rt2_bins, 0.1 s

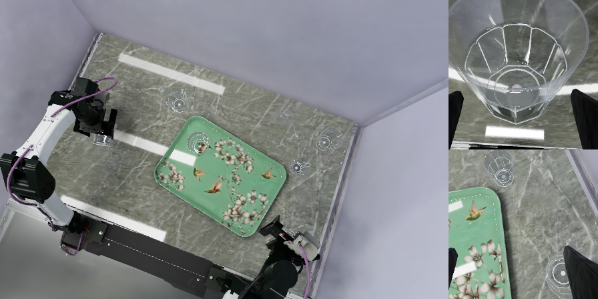R 269 -369 286, 86 -26 -44, -31 -95 -6, 86. L 341 356 62, -1 0 -100, 22 -98 0, 86. Camera 281 -163 1121, 16 6 -99, 35 -94 0

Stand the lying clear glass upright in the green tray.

0 128 128 128 128 128 128 0 128 128 126 128 129 128 0
